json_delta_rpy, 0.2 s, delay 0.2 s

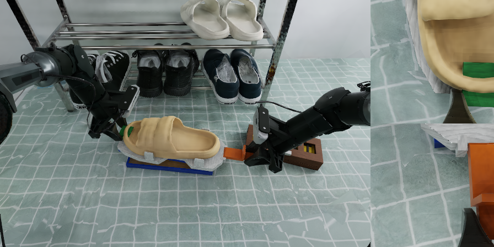R 340 -129 52, 12 56 -82, 98 -21 -1, 29. L 413 208 71, 2 -26 -97, -97 21 -8, 37. Camera 2 35 527, 69 0 -72, -1 -100 0

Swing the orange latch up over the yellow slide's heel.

{"right": {"position": {"x": 0.7, "y": 1.8, "z": 4.8}, "rotation": {"roll": -4.4, "pitch": 1.0, "yaw": -0.2}, "grip": 0.00}, "left": {"position": {"x": -0.5, "y": 0.0, "z": 0.0}, "rotation": {"roll": 0.0, "pitch": 0.3, "yaw": 0.5}, "grip": 0.00}}
